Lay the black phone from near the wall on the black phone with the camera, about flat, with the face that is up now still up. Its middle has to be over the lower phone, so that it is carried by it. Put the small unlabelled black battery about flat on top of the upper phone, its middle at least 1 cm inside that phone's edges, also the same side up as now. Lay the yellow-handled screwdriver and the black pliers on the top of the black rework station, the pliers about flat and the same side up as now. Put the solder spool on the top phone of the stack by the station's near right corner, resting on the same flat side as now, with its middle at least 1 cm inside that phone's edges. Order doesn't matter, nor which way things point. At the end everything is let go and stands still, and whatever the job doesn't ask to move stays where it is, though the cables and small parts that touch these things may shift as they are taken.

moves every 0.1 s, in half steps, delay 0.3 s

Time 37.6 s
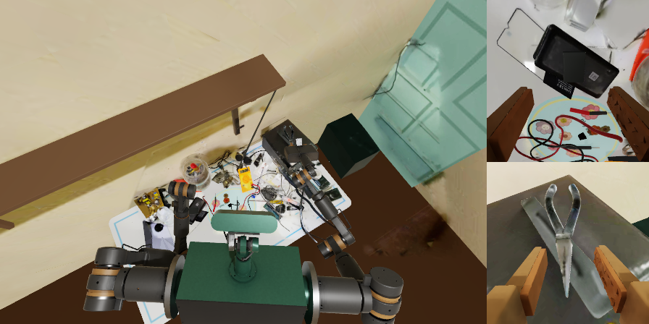C564 R563796416494561579600502506031e597783295 L430809337500600501496499600047e435789279

R416504406483560522500e341480470
R407506403481560524500
R410506403483560522500
R411502405484560521500
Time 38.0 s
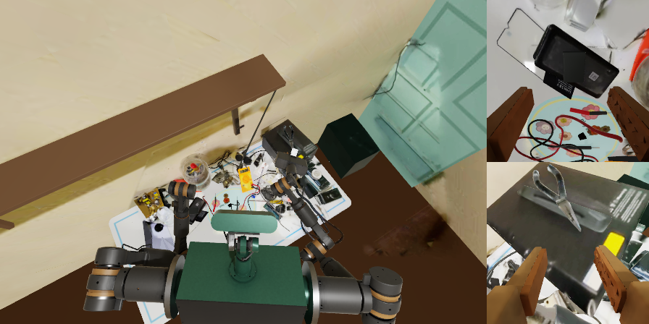C564 R553792396518569570593512465031e575783290 L430809337500600501496499600047e435789279

R413504406481560521500
R413502406481560521500
R420520414483558519500e424442484
R427538424484556521500
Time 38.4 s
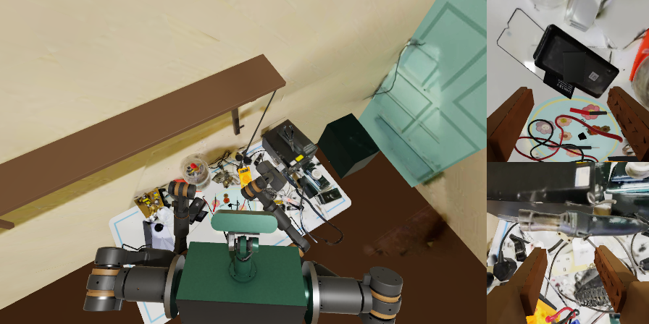C564 R536794375534582547563518424031e549774285 L430809337500600501496499600047e435789279

R445574442487546518500
R463600461490536513500
R478600471490530510500
R483586480493526510500
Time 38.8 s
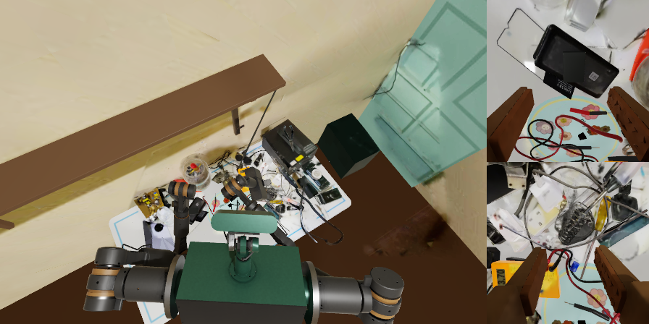C564 R520801358535591521521514403031e535764283 L430809337500600501496499600047e435789279

R492562489497516506500e517510512
R497548491496508501500e518510510
R507536499
R508532500
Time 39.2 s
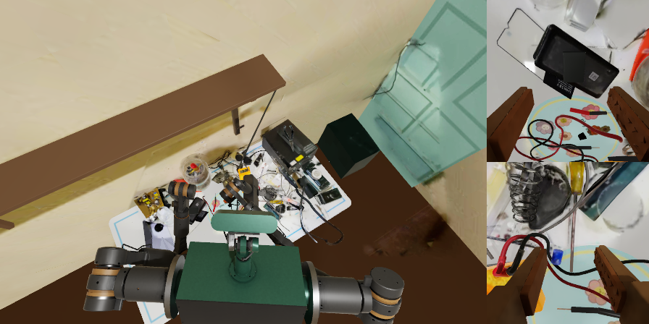C564 R515820353531595508499509400031e534764282 L430809337500600501496499600047e435789279

R504518501
R501506499
hold
hold
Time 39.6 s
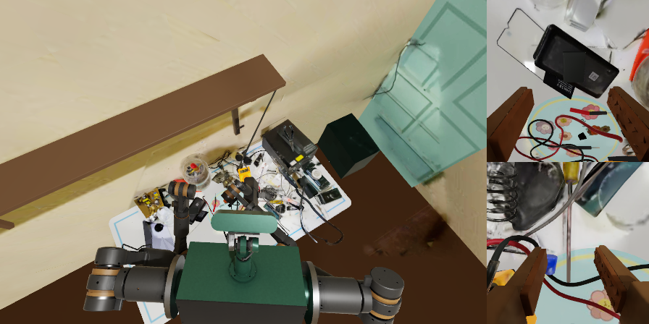C564 R515827352531595506496508400031e537765284 L430809337500600501496499600047e435789279

R506516503500502500489
R513532504500504500489
R514536503500504500494
R511534503500504500500
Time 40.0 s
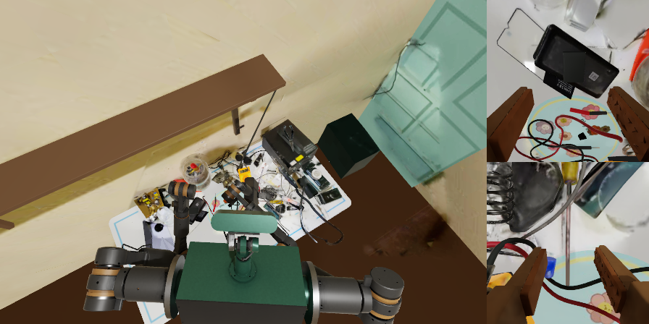C564 R516828352531595506496508400028e537765284 L430809337500600501496499600047e435789279

R510530502
R510524502
R510522502
R508522500e517510506
